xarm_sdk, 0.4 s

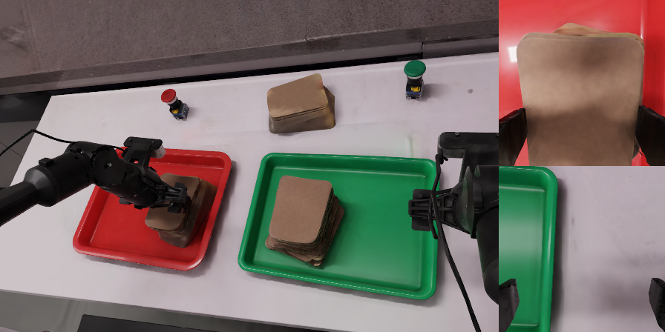R 257 -301 130, 35 -1 -93, -4 -100 0, 100. L 301 218 68, 16 -2 -99, -14 -99 0, 84. Camera 10 -212 716, 46 34 -82, 14 -94 -31
right.set_servo_cartesian([257.4, -300.5, 130.3, -179.9, -20.8, -2.6])
right.set_gripper_position(848)
left.set_servo_cartesian([300.5, 217.9, 67.6, 180.0, -9.2, -8.2])
left.set_gripper_position(718)

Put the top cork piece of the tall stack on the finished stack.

right.set_servo_cartesian([257.2, -300.6, 130.2, -180.0, -20.8, -2.5])
right.set_gripper_position(849)
left.set_servo_cartesian([300.1, 218.2, 84.0, 180.0, -9.2, -8.2])
left.set_gripper_position(658)
